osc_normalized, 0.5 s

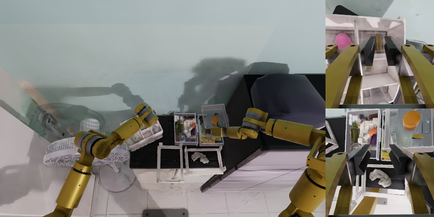R 502 -229 233, 41 15 -90, 4 -99 -15, 34. L 663 117 108, 37 -8 -92, 42 -87 25, 17. Camera 57 56 1273, 50 -2 -87, -1 -100 1

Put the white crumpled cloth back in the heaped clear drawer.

[0.000, 0.000, 0.000, 0.000, 0.000, 0.000, 0.25, 0.005, -0.005, 0.102, -0.003, -0.002, 0.000, 0.64]
